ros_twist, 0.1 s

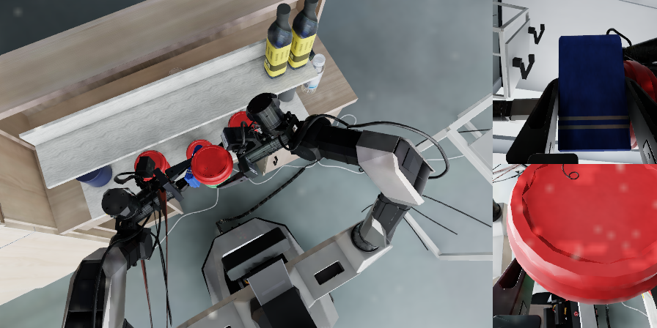R 305 -22 409, 7 92 -38, 97 -15 -17, 75. L 342 25 389, 16 -99 2, 22 6 97, 49. Camera 99 14 1117, 25 -14 -96, -48 -88 0

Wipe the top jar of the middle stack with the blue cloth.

right_twist: {linear: {x: 0.000, y: 0.000, z: 0.000}, angular: {x: 0.00, y: 0.00, z: 0.00}}
right_gripper: {position: 0.058}
left_twist: {linear: {x: -0.008, y: -0.033, z: -0.009}, angular: {x: -0.08, y: 0.02, z: -0.60}}
left_gripper: {position: 0.032}
